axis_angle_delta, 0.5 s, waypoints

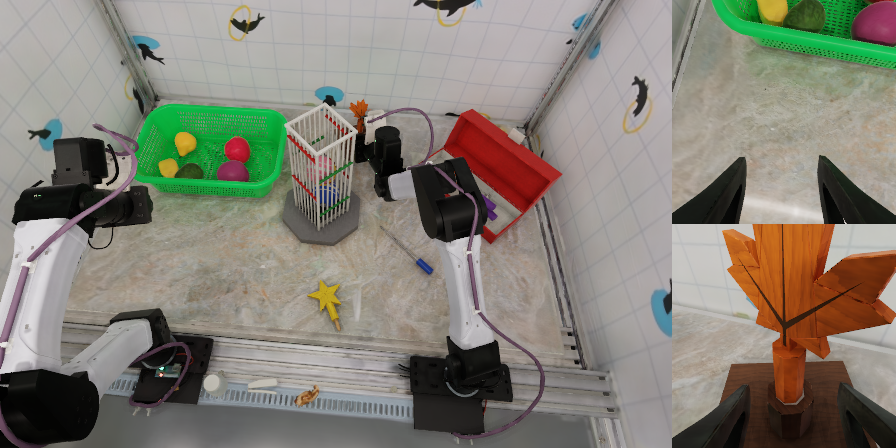R 604 -77 71, 91 34 -24, 35 -93 0, 50. L 231 356 199, 55 12 -83, 21 -98 0, 40. Camera -156 -47 829, 52 2 -85, 8 -100 2

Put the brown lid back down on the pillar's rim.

right position: 1.3 0.6 -1.9; rotation: -0.41 0.84 0.36 2.8; gripper: 5.0
left position: 0.0 0.0 0.0; rotation: 0.15 -0.95 -0.29 0.1; gripper: 4.0
